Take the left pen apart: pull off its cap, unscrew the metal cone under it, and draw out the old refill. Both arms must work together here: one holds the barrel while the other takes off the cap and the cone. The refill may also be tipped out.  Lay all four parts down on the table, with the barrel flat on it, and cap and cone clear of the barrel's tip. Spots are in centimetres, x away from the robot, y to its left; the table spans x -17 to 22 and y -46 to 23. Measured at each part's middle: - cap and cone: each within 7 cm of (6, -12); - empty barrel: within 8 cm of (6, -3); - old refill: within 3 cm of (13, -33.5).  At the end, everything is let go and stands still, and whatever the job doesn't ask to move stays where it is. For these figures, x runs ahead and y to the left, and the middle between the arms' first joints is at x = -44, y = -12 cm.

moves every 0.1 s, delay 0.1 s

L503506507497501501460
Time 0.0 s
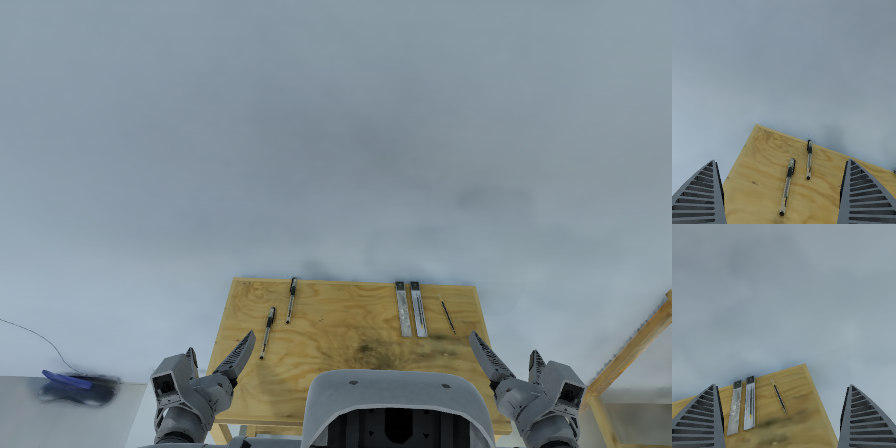C543 R590682361505538593596525485119e549641205 L451687361502540592594469512119e461637201

L505511514493502501460
L509516525485506504460e470582559
L513519533478508505460e456610608
L518506538487510507465e433582600
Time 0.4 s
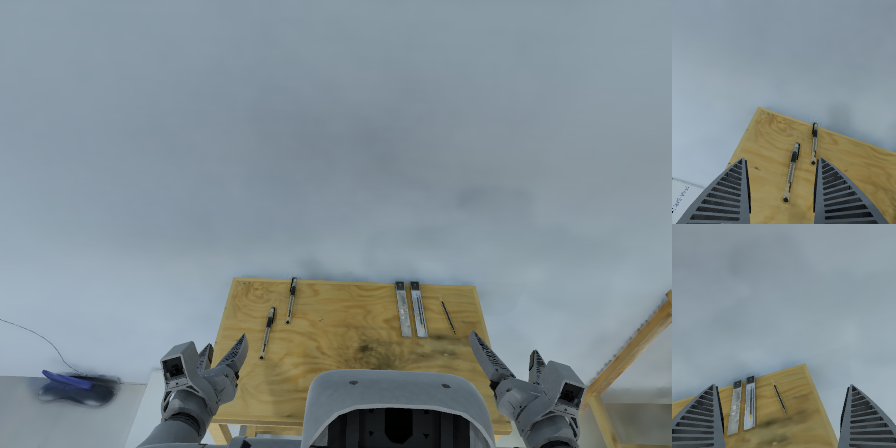C543 R590682361505538593596525485119e549641205 L453695365503553585595471515054e454650210

L511506530482513510489e385547615
L500506520483509510500e342474589
L498517520474511511500e276322656
L489523510473507511500e310318642
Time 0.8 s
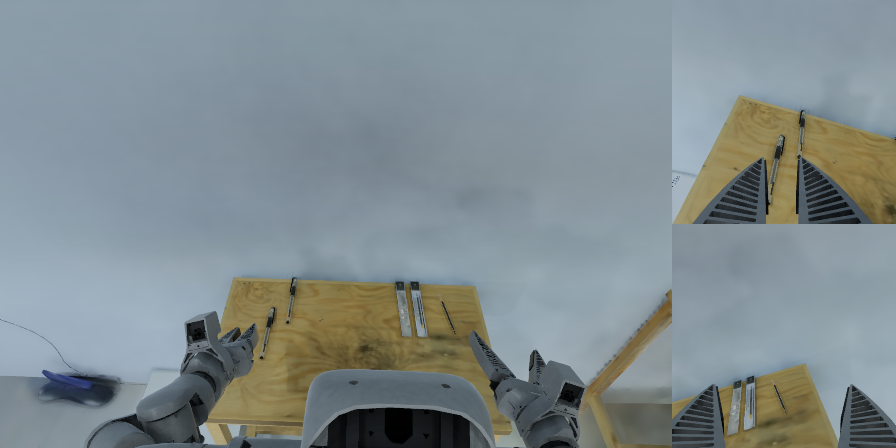C543 R590682361505538593596525485119e549641205 L460695374510560579596474507029e430662234

L488540510461507513500e356290683
L488553514450508516500e404297710
L482562522445510518500e443321725
L438550525453501525500e471329693
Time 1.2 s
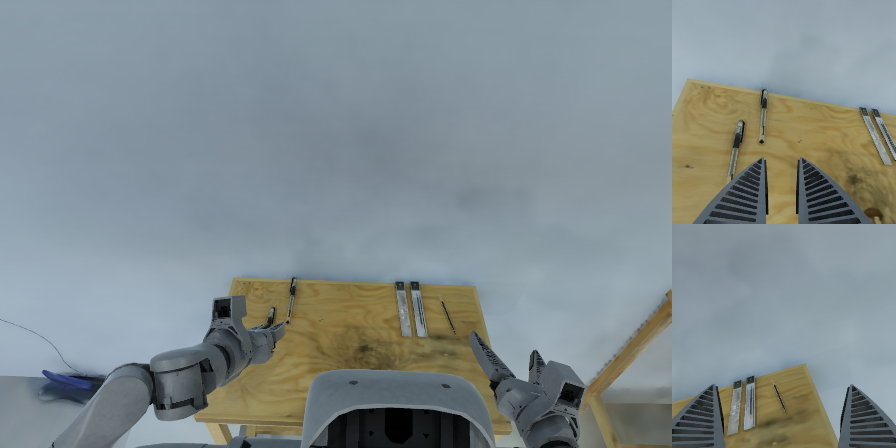C543 R590682361505538593596525485119e549641205 L481698376530570565595469489029e397642261

L393538528460489532500e485330653
L369541541456486538500e512322662
L357544550456484539500e530336652
L351547557455483540500e549349648
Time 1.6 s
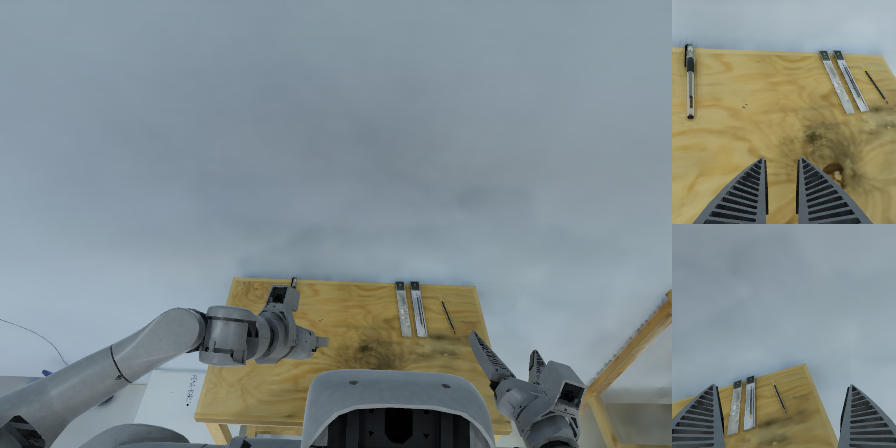C543 R590682361505538593596525485119e549641205 L499708373538582543592471474029e394629298

L348544558459481538500e551359629
L350539559465481536500e552370612
L355526557472481534500e547381591
L362513555479482531500e541395570
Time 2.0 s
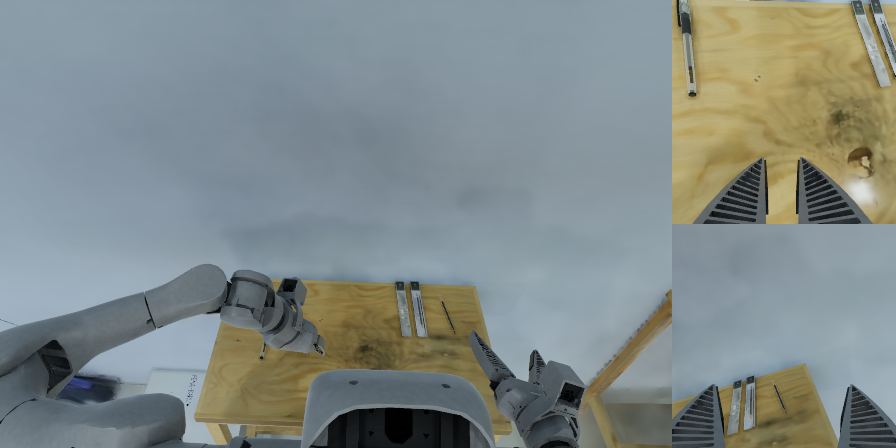C543 R590682361505538593596525485119e549641205 L495720375529593523595476478029e399617319

L372501554486484528500e533409551
L392488552493486522500e524428532
L425479545499490515500e515449516
L471476535504496506500
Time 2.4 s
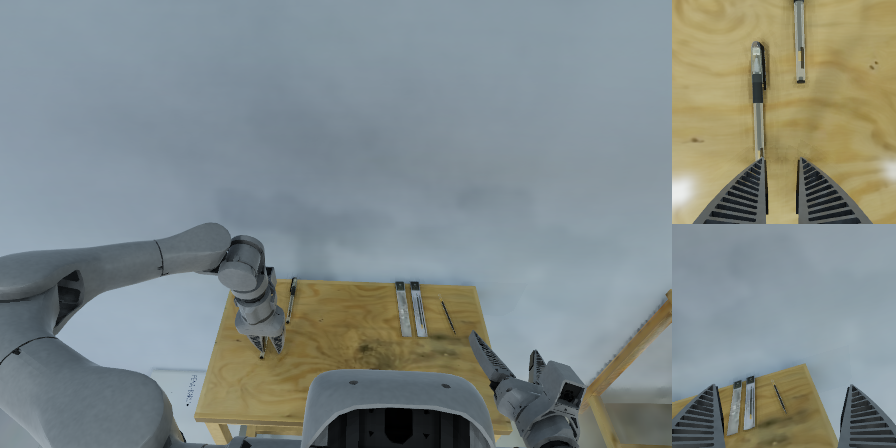C543 R590682361505538593596525485119e549641205 L466726383504600508600497492029e407598333

L497491510
hold
hold
hold
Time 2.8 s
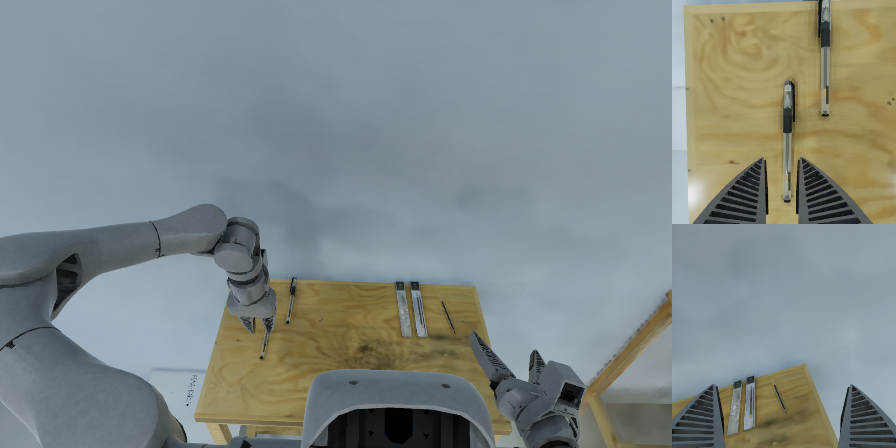C543 R590682361505538593596525485119e549641205 L462722389501599511600500494029e409593335

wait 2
L502507499499500500495
L505514498497500500495
L505519497496501500500
L505520497496501500500e517498515
L503516497e515494512
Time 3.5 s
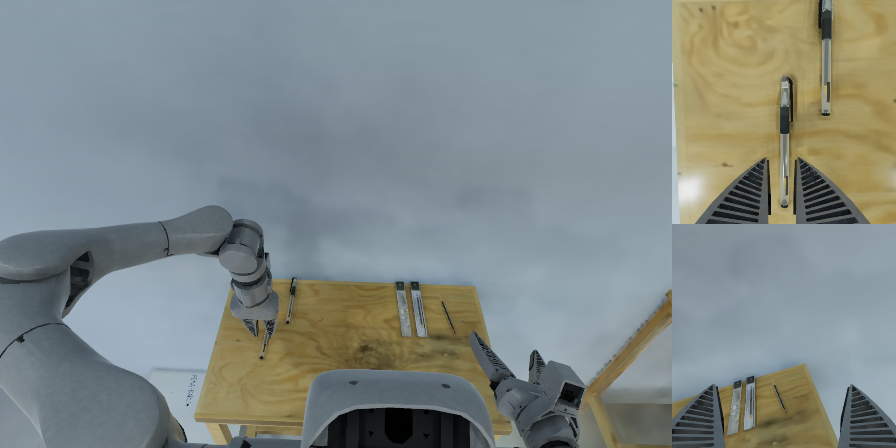C543 R590682361505538593596525485119e549641205 L463728388500600506600500493024e412594338

L504506506
L503504506
L500505503
L500504500e504495503
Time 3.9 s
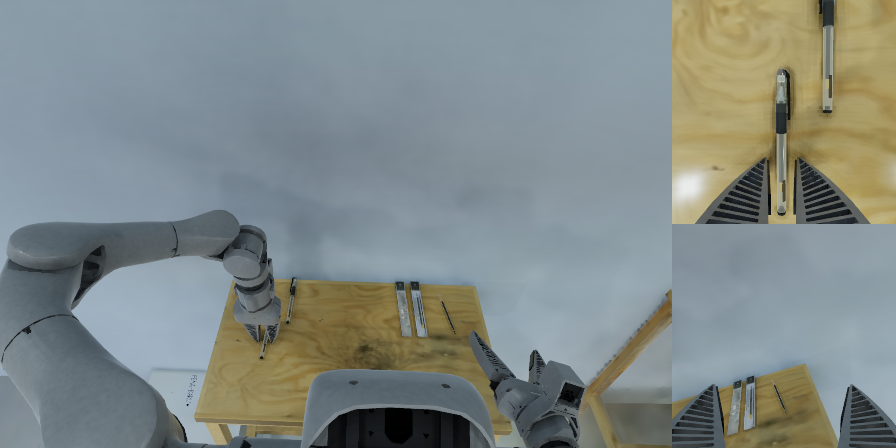C543 R590682361505538593596525485119e549641205 L464731388500600506600500493024e416593341

L500503500e504495502
L500500500500500500500
L500500500
hold
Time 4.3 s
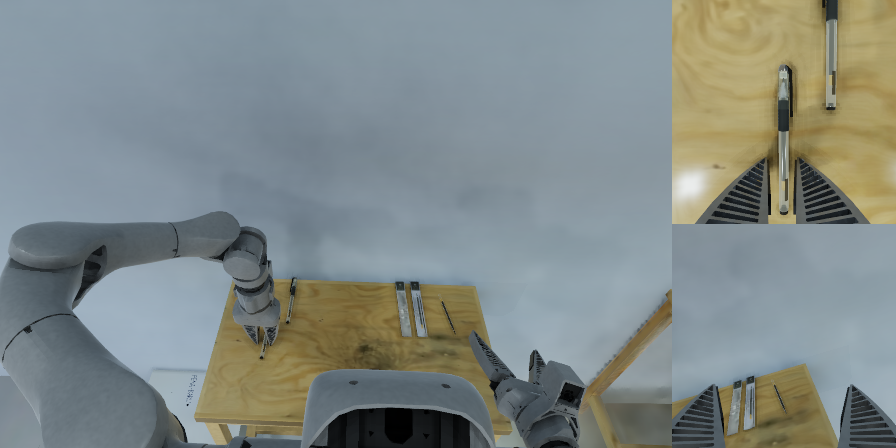C543 R590682361505538593596525485119e549641205 L463732387500600505600500493024e416594341

hold
L501499501
L501499501
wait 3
L501500501
L502501502
L502501502501501500500
L502502500e505492503
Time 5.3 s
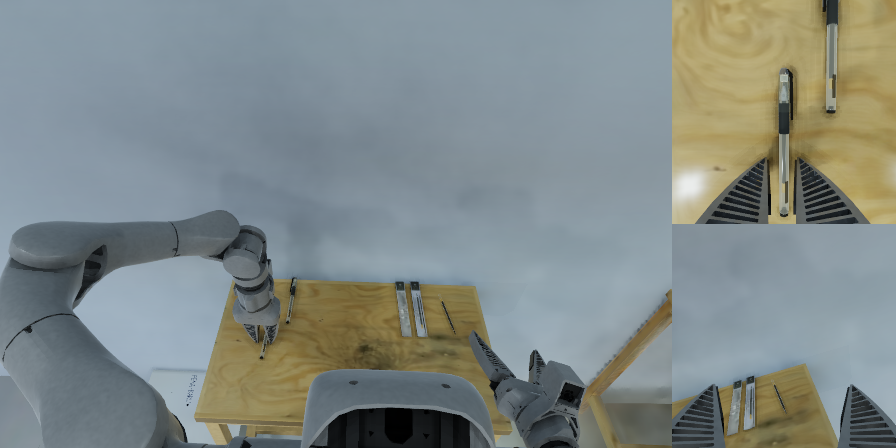C543 R590682361505538593596525485119e549641205 L463731388500600505600500493024e416593341

Le505492503
L500500500
L500500500
L499499502
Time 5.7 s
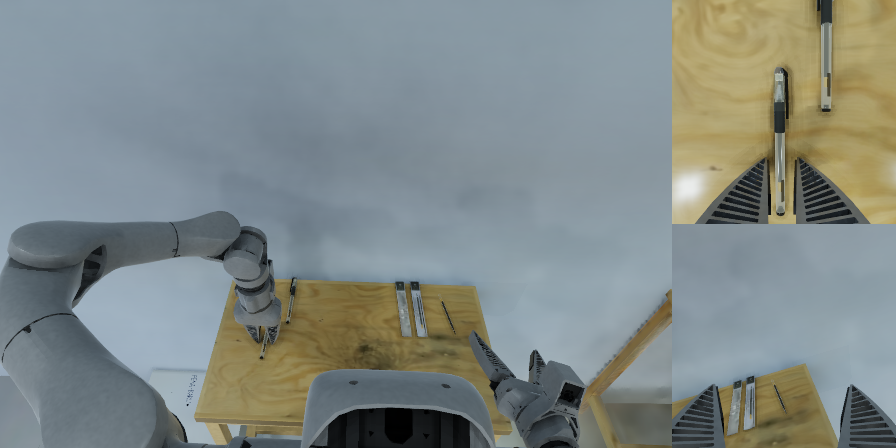C543 R590682361505538593596525485119e549641205 L464731388501600506600500492024e416593341

L500499502
hold
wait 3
L499500501500500500494
L498501500500500500494
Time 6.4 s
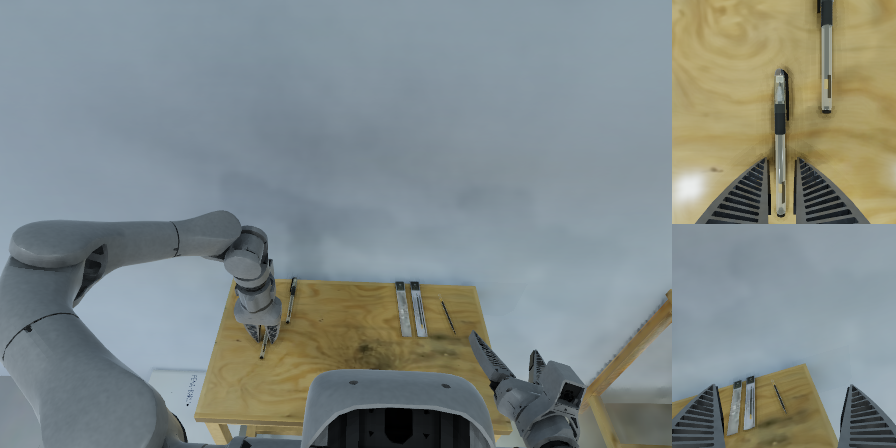C543 R590682361505538593596525485119e549641205 L464731388500600506600500492022e417593341

Re513499494 L499501500500500500480
Re513499494 L499500500500500500483e502495501
L499500500500500500493e502495501
L500500501500500500493
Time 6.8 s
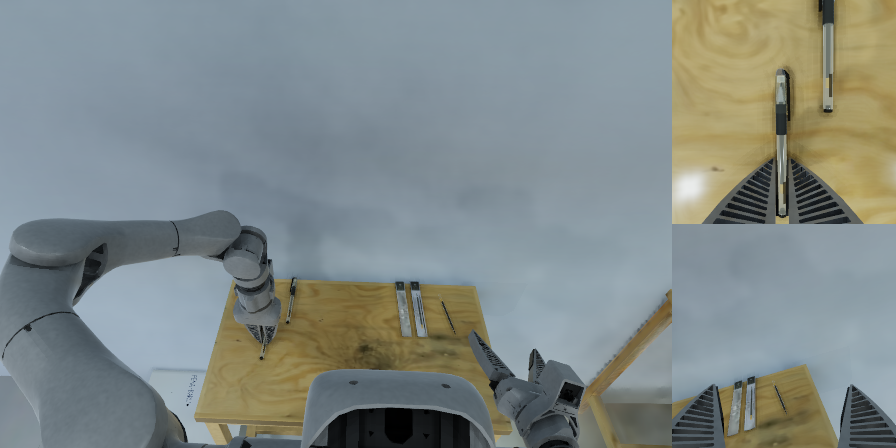C543 R589682361505537593596525485119e552641204 L464731388500600505600500492008e417592341

L500501500500500499493
R492501503499498499460 L501495499
R482501508499495499460 L499488500
R463500516499487496460e537523505 L503477503505510500493
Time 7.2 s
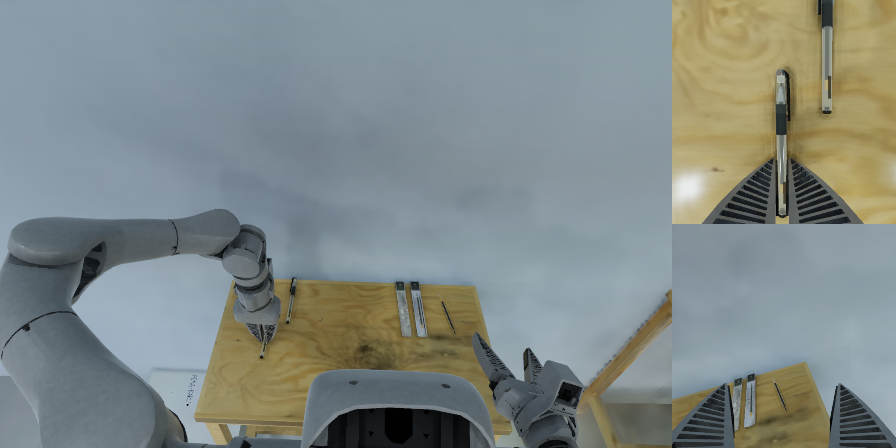C543 R588683362503539592596525486086e554642205 L464730388501600505600500492008e416591341

R451500522498481493460e550538516 L507470506510521501493e490477487
R444499525497475492465 L513470507514531500493e485480483
R445498526497472491490 L516472510517537500493
R446497526497469490500 L518480507516538500493
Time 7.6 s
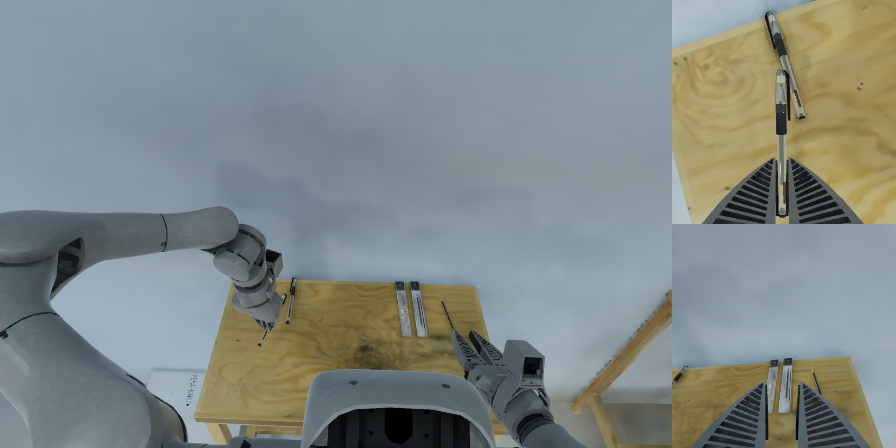C543 R569686369482545588598516512029e572657214 L467720392504598521591505459008e412585336

R448497526497468489500 L519485506516538500493
R451499527497468488500 L519489506516539500493
R454500527498468488500e574507612 L520492506517540500493e476513471
R454501527498469488500e568486610 L522495506518542501493e477516471
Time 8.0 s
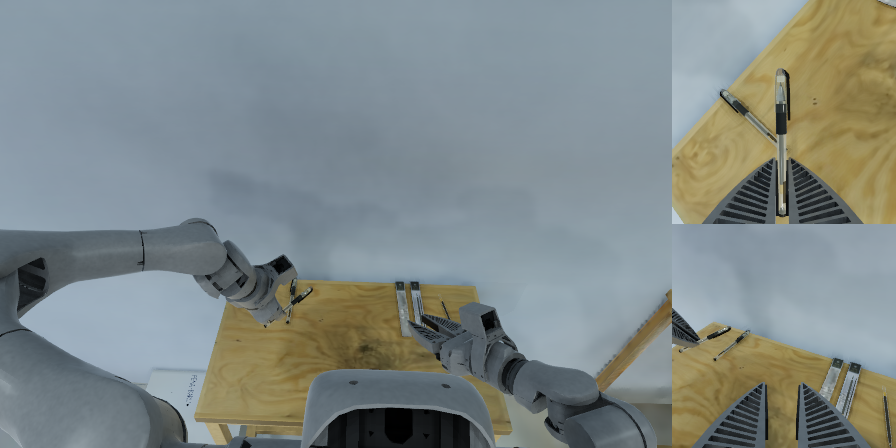C543 R547688377452555568584508553029e597673249 L474714398520590538559520422008e404586327

R458504528498471487500 L526497505519546501493e480518472
R460506531498474488500 L529500504519548501493e485517479
R461505535499476489500e522459595 L530501504519550502493e492515489
R469502536502484493500e508468571 L526505501516543502493e499511500
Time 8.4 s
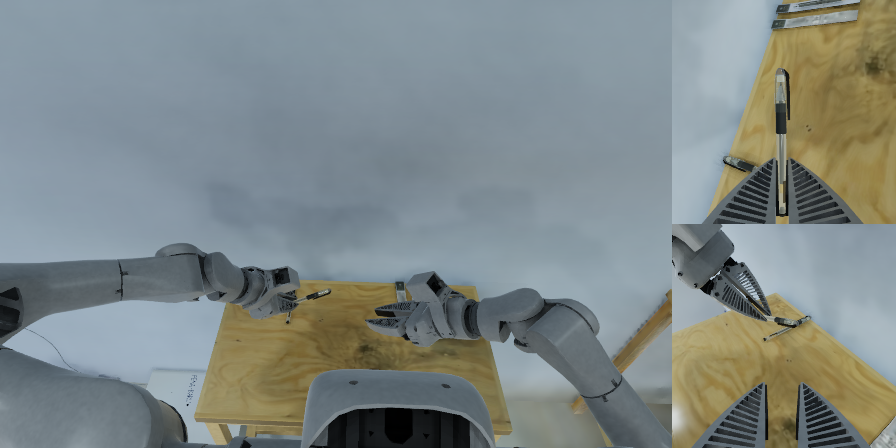C543 R525695383437567538555504583029e616666287 L483711404540581544518540410008e398590321

R478499536504491495500 L520509497511533502493
R483502524503496498500 L514507498505518501494
R487500517 L511504502503510501494
R494502508 L506503500501505501494
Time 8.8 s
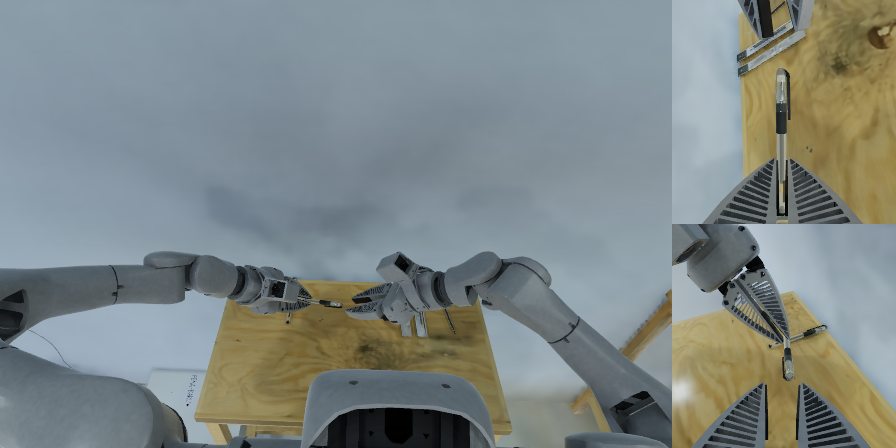C543 R515698392436570531544501590029e616659305 L490712406554575538484553417007e399593322

R499500505e501496504 L502503498
R501499504e503495504 L500503498
R502499502 L500502498
R502500502 L500502498
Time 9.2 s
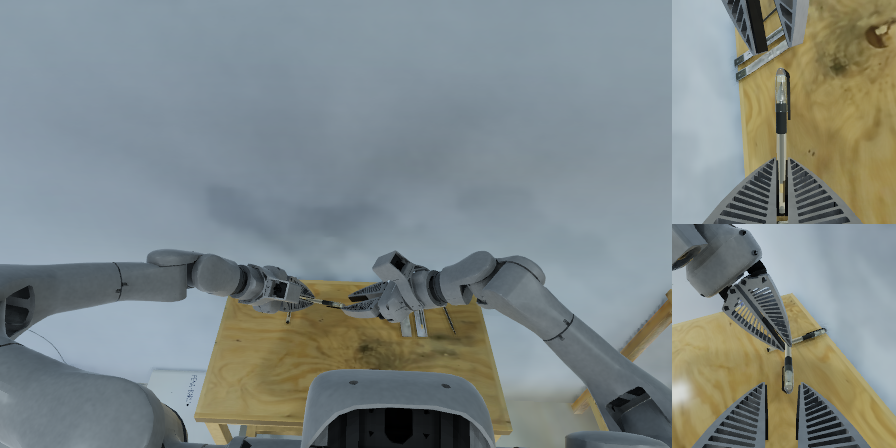C543 R514698393435570532544500590029e615659306 L491712406555575537481554418007e400593324

L500502497
L500501498
L499501498
hold
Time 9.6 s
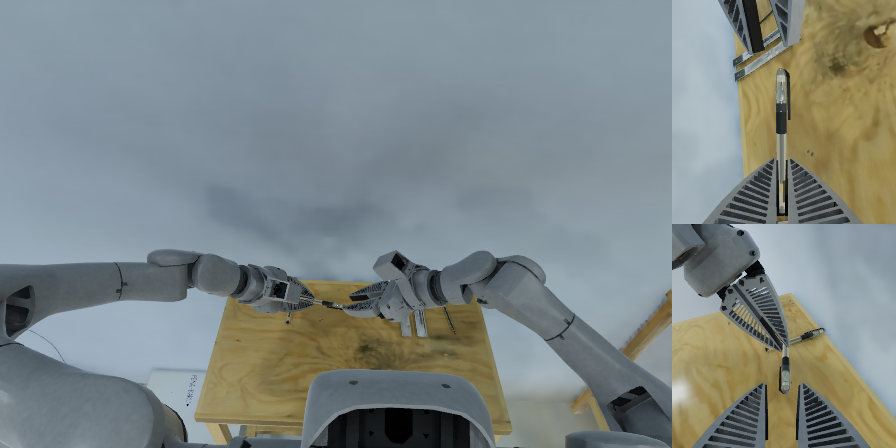C543 R514698394436570532544500590029e616659306 L491713406555575536481554418007e400593324

hold
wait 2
R495506503
R491511506
R489512509
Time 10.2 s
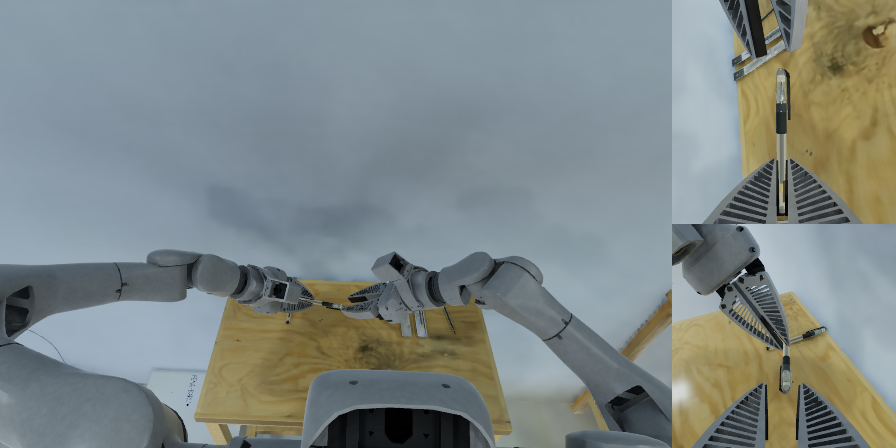C543 R513700394436570531544501590029e615659307 L491713405555575536481553418007e400593324

R488512510500500499500
R490509508e494499508
R493505508e497498506
R495502506
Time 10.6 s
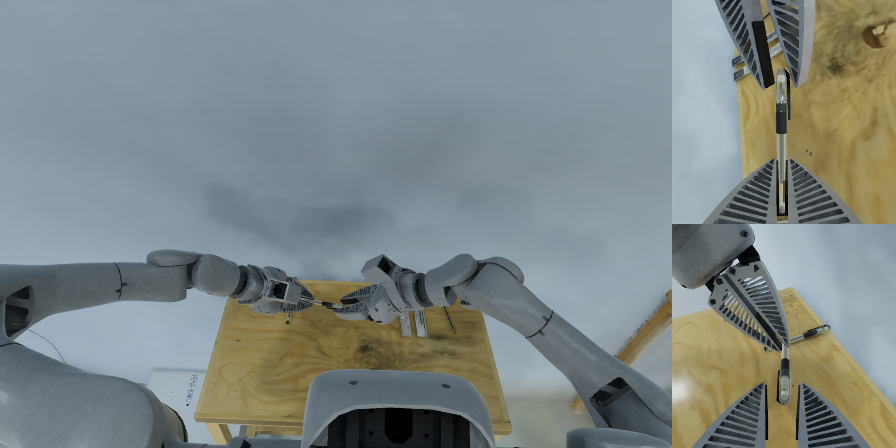C543 R509705396436571531544501590029e612660309 L491713405555575536481553418007e400593324

R496502503
R497501502501500500471
R499500502501500500471
R500500502501500500489
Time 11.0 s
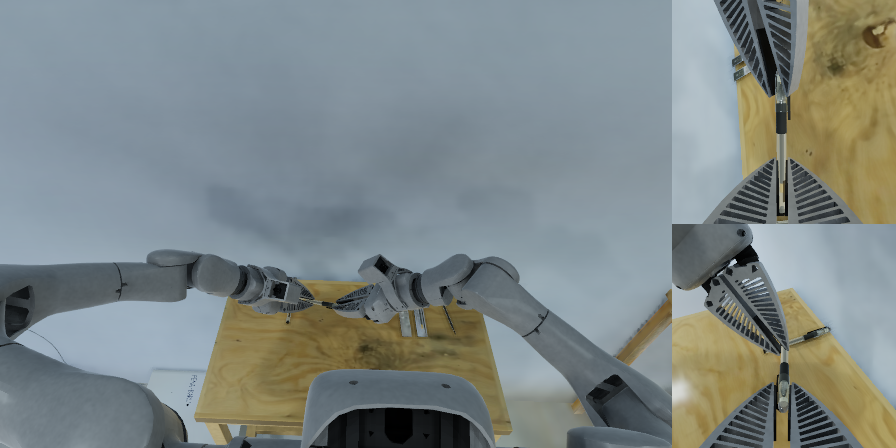C543 R507706397436570531544501590012e611660310 L491713405555575536481553418007e400593324

R500500502501500500489
R501500501501500500489
hold
hold
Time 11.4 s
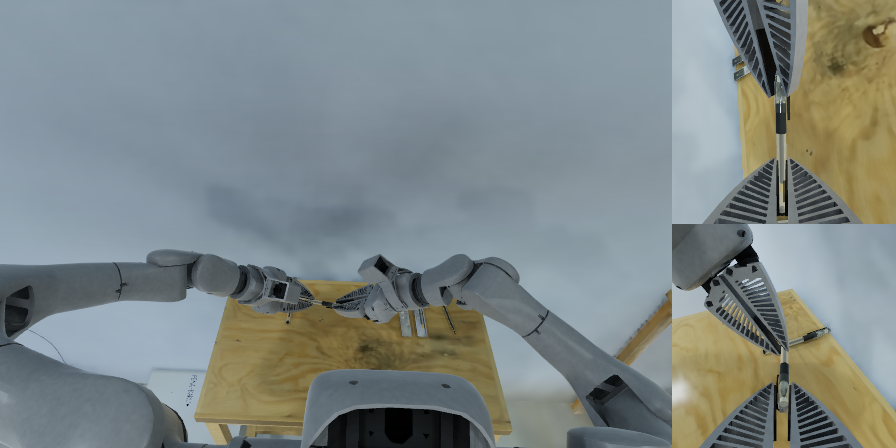C543 R507706397436570531544500590012e611660310 L491713406555575536481553418007e400593324

hold
hold
L501500500500500500514
L501500500500500500509
L500500500500500500507
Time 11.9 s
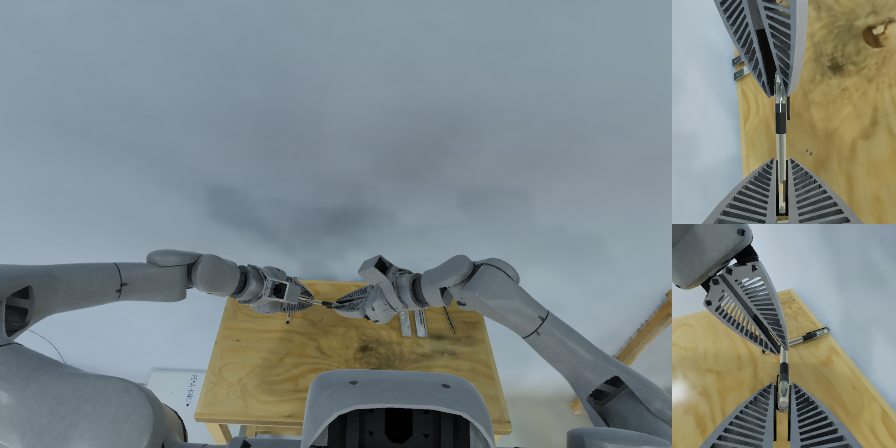C543 R508706397436570531544500590012e611660310 L491713405555575536481553418011e400593324

hold
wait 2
L501502501
L502503502
L501503502
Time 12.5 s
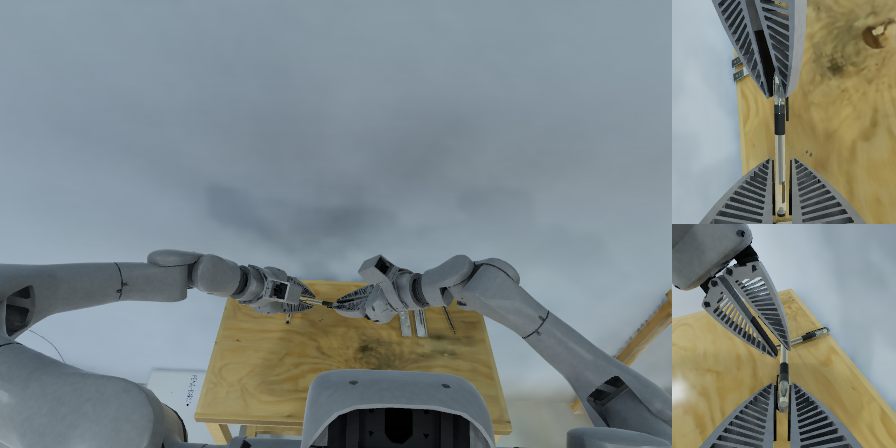C543 R508706397436570532544500590012e612660309 L491713405555575536481553418015e400593324

hold
L500499501501500499486
L500499501501500499486
L500500500500500500492
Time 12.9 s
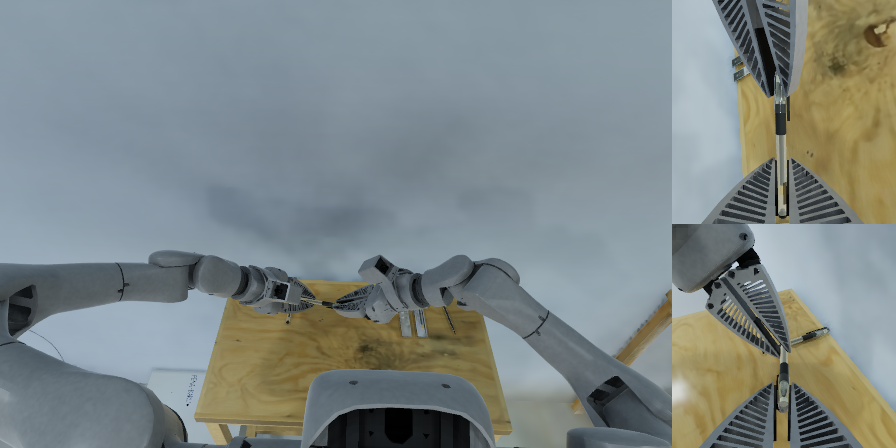C543 R508706397436570531544500590012e612660309 L492713406555575536481554418009e401593325

L500500500500500500492
L500500500500500500492
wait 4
R504498499
R508496497
R518493492
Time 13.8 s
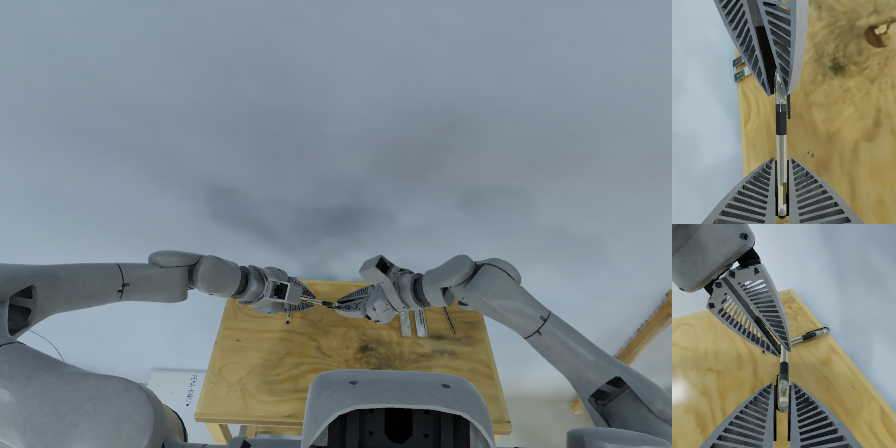C543 R508705397436570531544500590012e613660309 L492713406555575537481554418009e401593325

R525491488
R527498492
R525506496
R522524507502500506490
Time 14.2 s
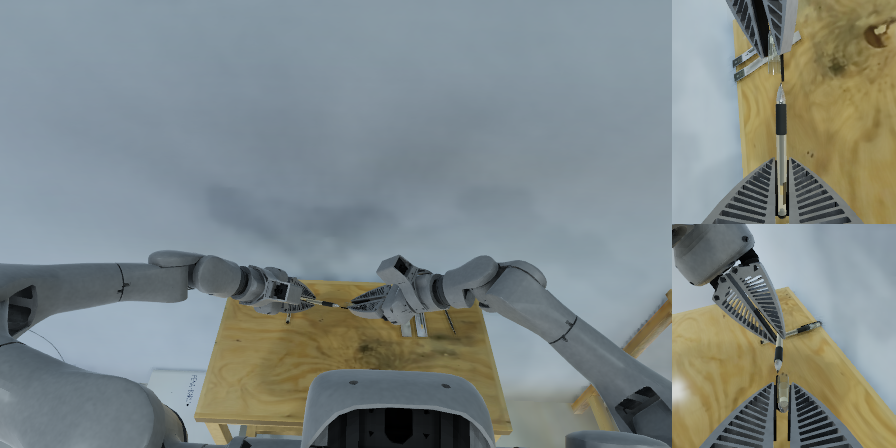C543 R517702395436570532544499590012e619658303 L492713406555575536481554418009e401593325

R520538517504500512490 Le503495503
R517550516504500513490 Le503495504
R511551512505500513490 L502494505
R504542506503500509490 L501498502
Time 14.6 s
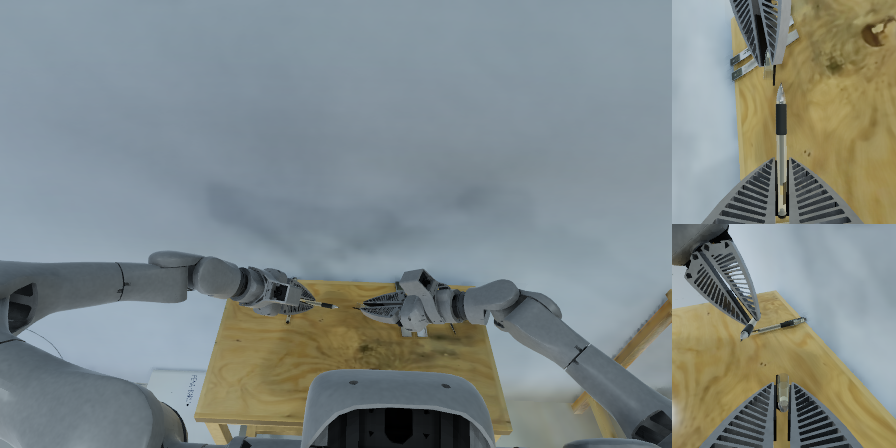C543 R525715402426556537544499590012e622660294 L491714406555575536481554418009e401592325

R500533501500500505490
R498521500
R498516499
R498511498
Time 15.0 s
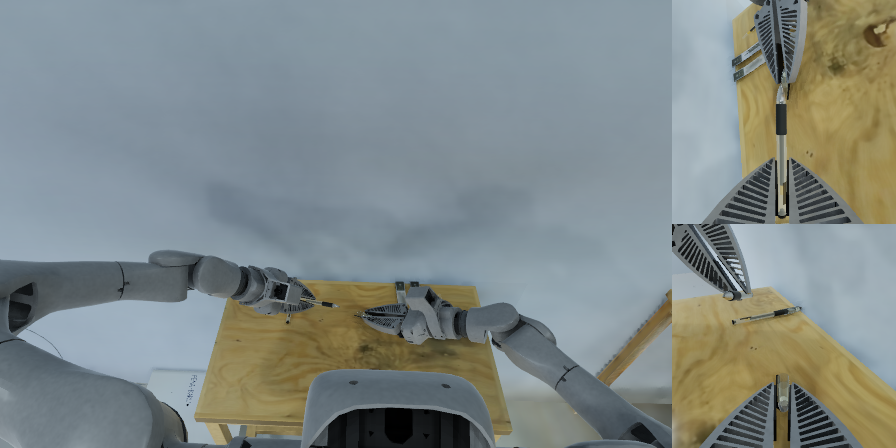C543 R526726404423551539545500589012e617665291 L492713406555575536481554418009e401592325

R498508498
R498504498
R498502498 Le503496503
R498502498 Le503496503
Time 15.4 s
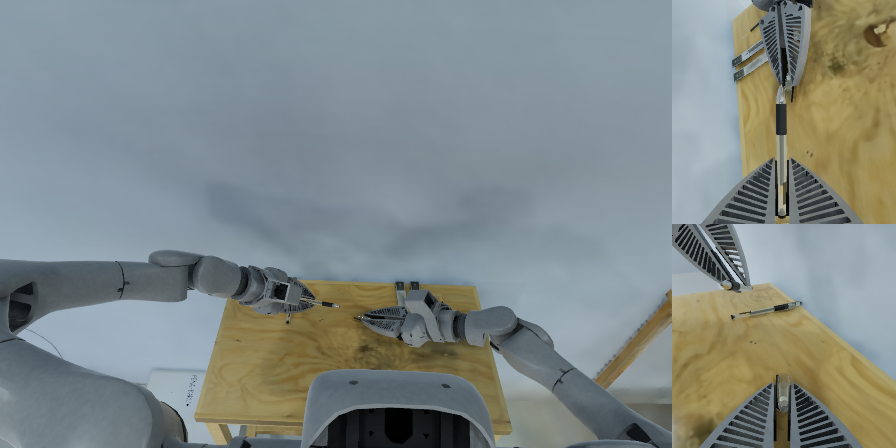C543 R526728404423551538545500589012e616666291 L492714405555575536481554418009e401592326

R498502498 L501497503
R498502498
hold
hold
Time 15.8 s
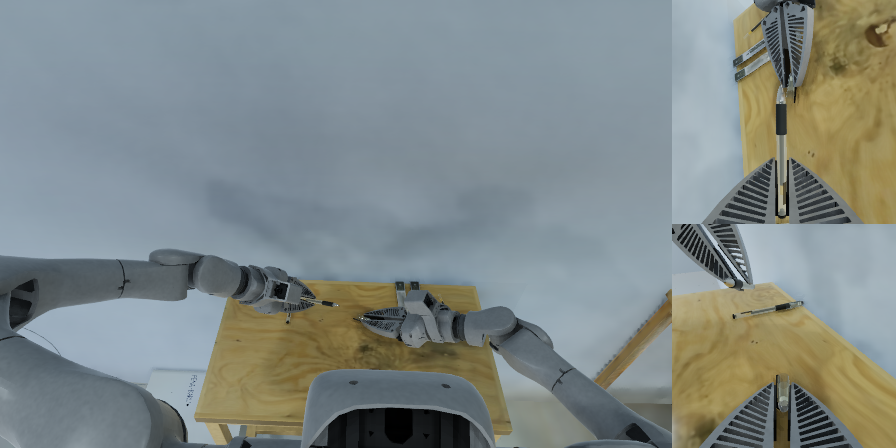C543 R525729403423551538544500590012e616666291 L492713406555575537481554418009e402591326

hold
hold
hold
hold
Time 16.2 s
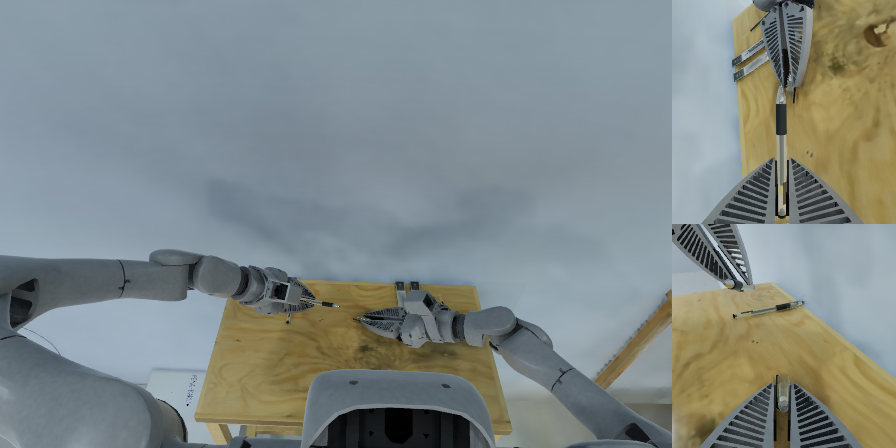C543 R525729403423551538544500590012e616666291 L492713406555575536481554418009e402591326

R500500500500500500515
R500500500500500500515
R500500500500500500513
hold
hold
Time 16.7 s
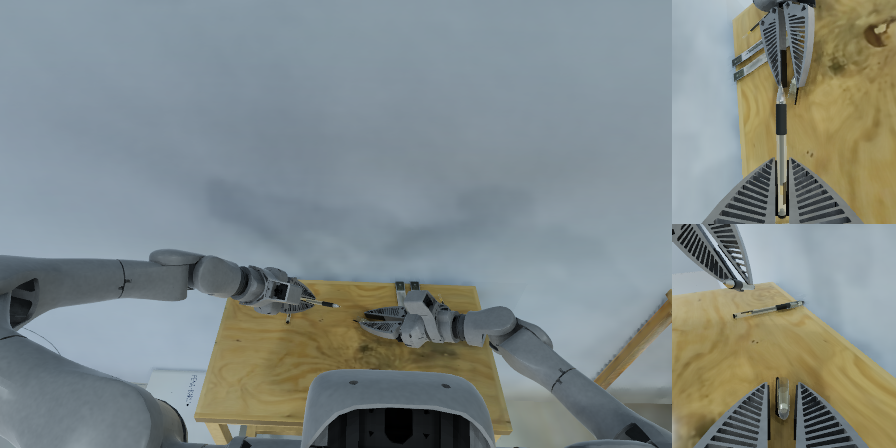C543 R525729403423551538544500590024e616666291 L492713406555575536481554418009e402591326

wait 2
R500490499
R499481498
R495464494496504507496
R490455486492506513500
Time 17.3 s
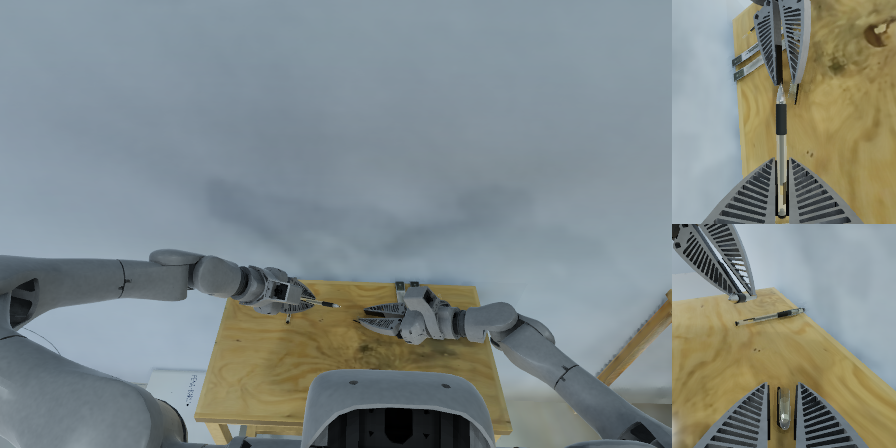C543 R524722403422549538545501589024e617665290 L492713406555575536481554418009e402591326

R479461479490507515500
R470468477490507516500
R469483484493504511500
R471495492496502505500
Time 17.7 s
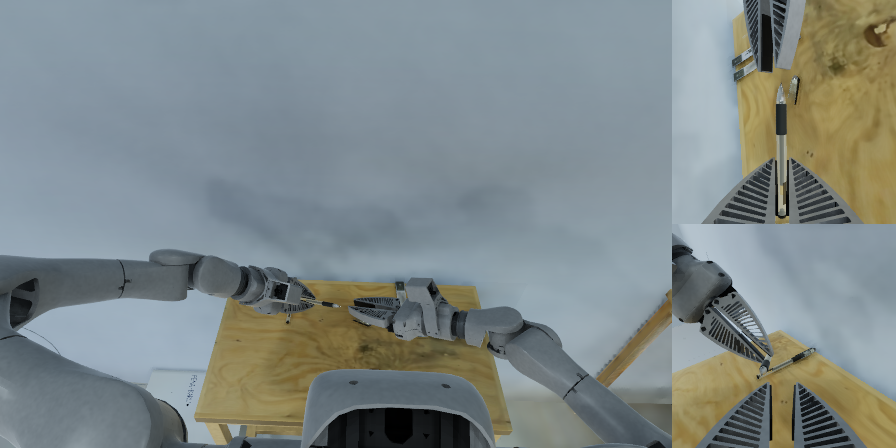C543 R516706398417537541551520584020e619665285 L492713406555575536481554418009e402591326

R478500499498501502500e484512501
R484499502e486509503
R491500503
R495502503
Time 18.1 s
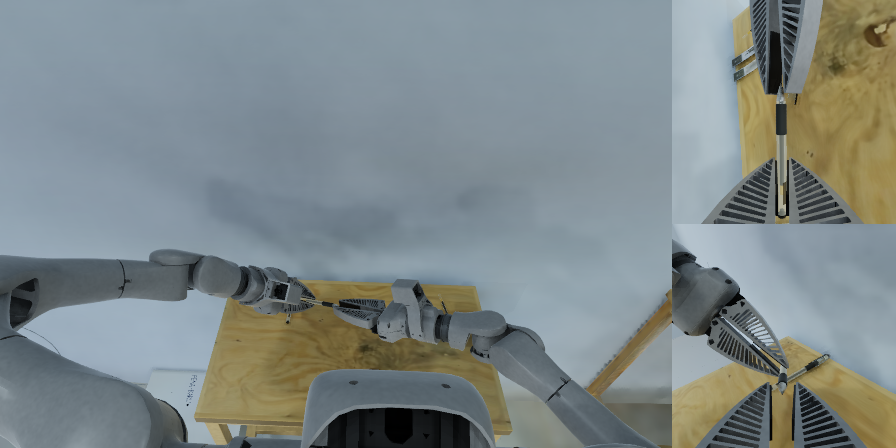C543 R508706397416535541551524583020e614669285 L492713406555575536481554418009e402591326

R498502502
hold
hold
hold
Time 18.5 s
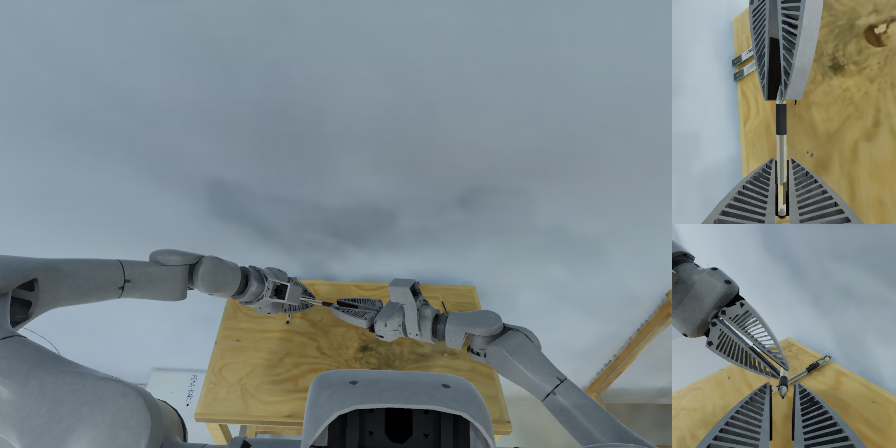C543 R506706398416535541551524583020e613669285 L492713406555575536481554418009e402591326

R500501501499500500480
R500500500500500500480
R500500500500500500494
R500500500500500500494
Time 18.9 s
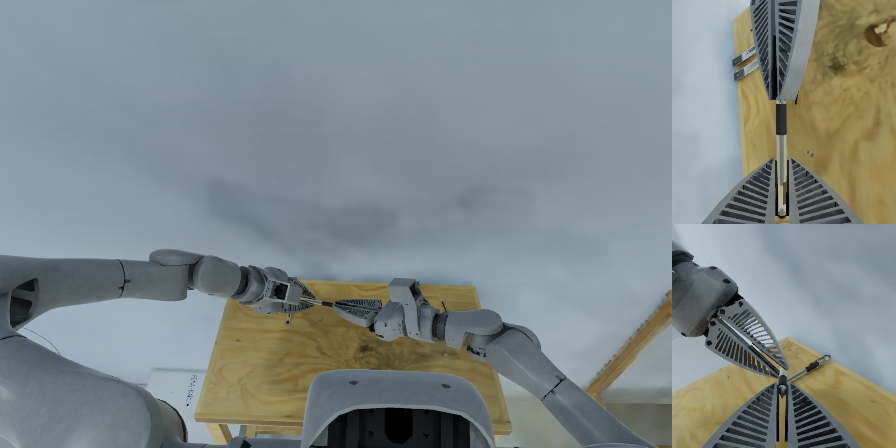C543 R507707398416536541551524583006e613669286 L492713406555575537481554418009e402591326

R500500500500500500494
R500500500508497497494
R500500499516493493494
R501499499527489488494
R501499500535486484494
R501498500537484482494
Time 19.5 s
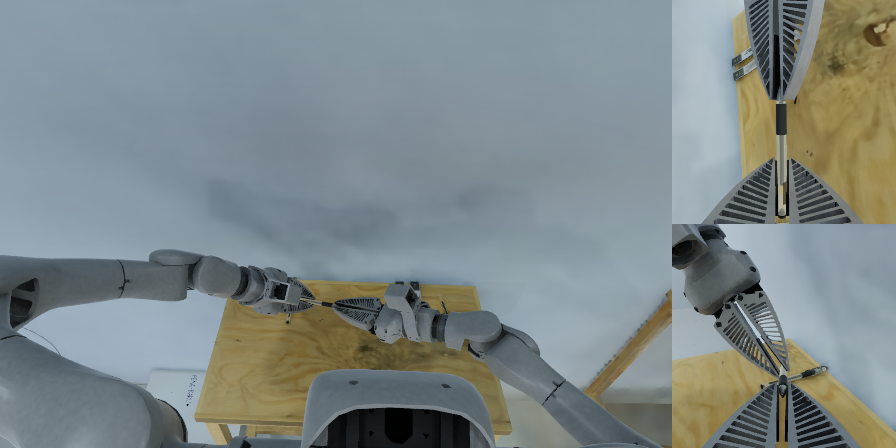C543 R506707398416535542542492590006e615668285 L491714406555575536481554418009e402591326

R502498500537484482494
R502498500538484483494
R501498500538484483494e500498506
R501499500537484482494e500498507
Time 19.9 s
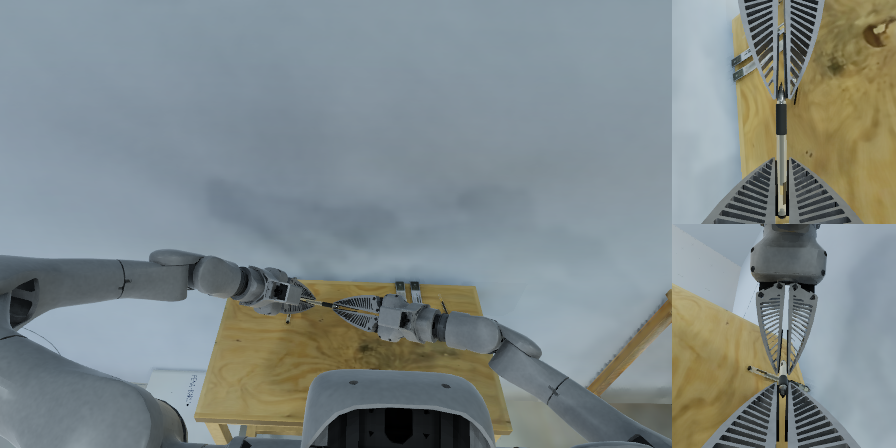C543 R507707398416535542512437577006e617665287 L492714406555575536481554418009e402591326

R500499500537484483494
R500499500537484483494
R501499500537484482494
R501499499537484482494
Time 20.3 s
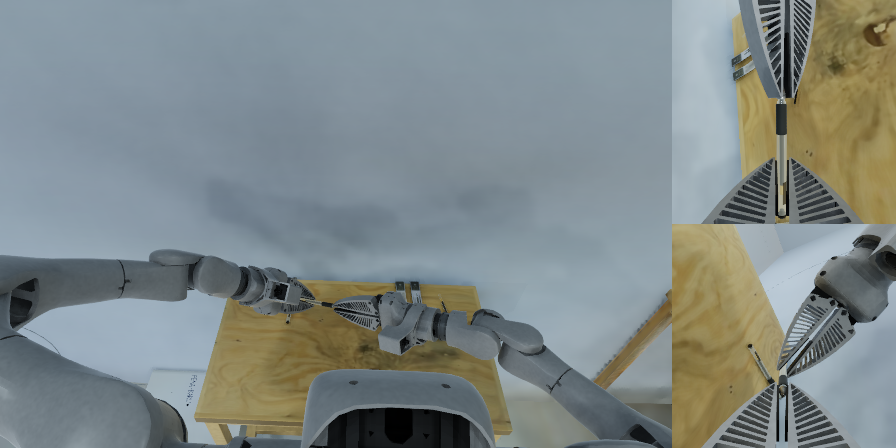C543 R507707398416535542478408531006e618664290 L491714406555575536481554418009e402591326

R501499499538484482494
R501500500538484483494
R501500500537485483494
R501500500537485482494
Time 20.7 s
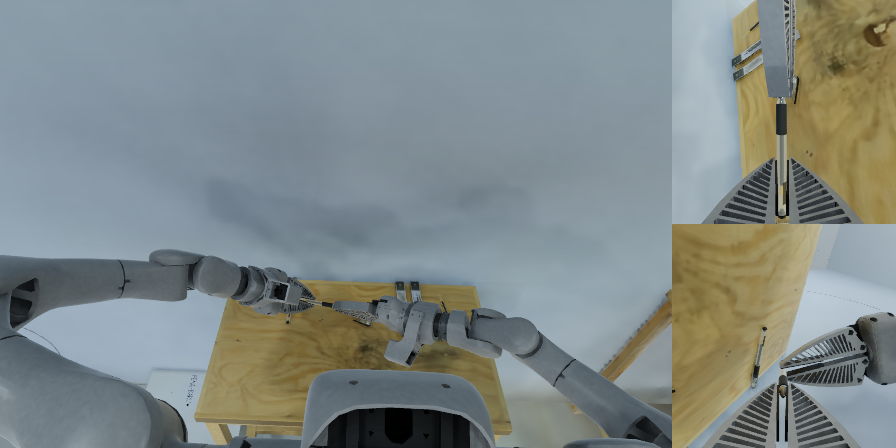C543 R507707398416534542453416472006e620662292 L492714406555575536481554418009e402591326

R501499500537485482494
R502499500531487485494
R502500500525490488494e502499497
R502499500513495494494e501501496
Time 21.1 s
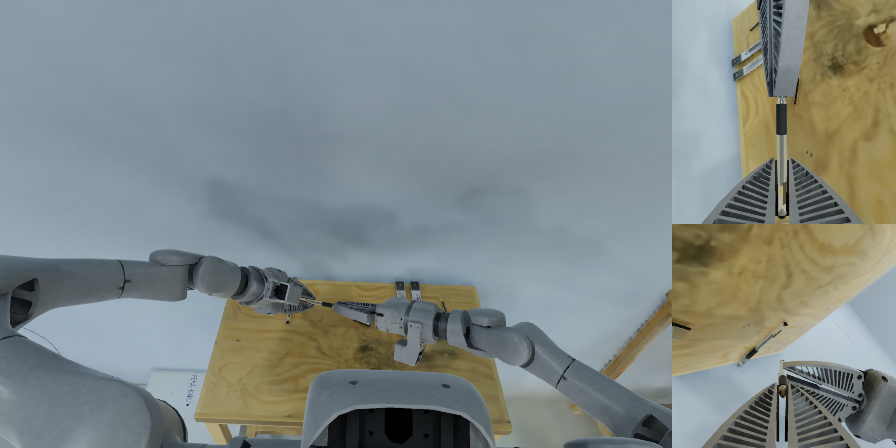C543 R507707398416534541447453429006e623659292 L492714406555575536481554418009e402591326

R503500499503499499494
R504500499
R505499498
R503499499
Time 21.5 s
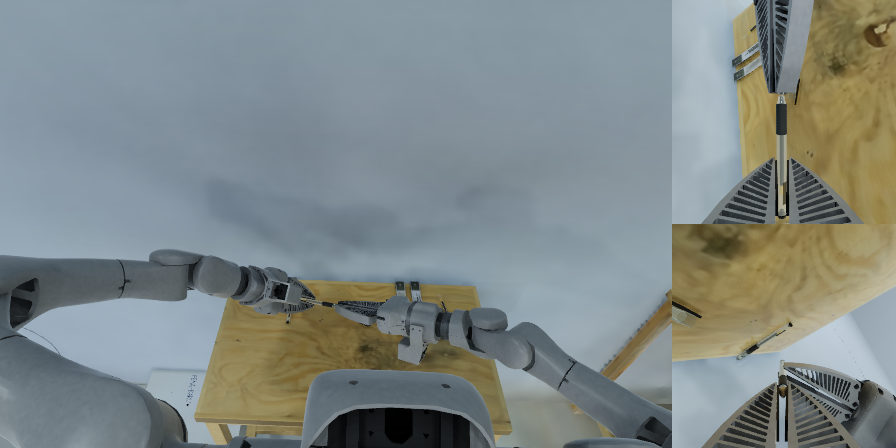C543 R508706397416534541447460425006e623659291 L492713406555575536481554418009e402591326

hold
hold
hold
R507496498
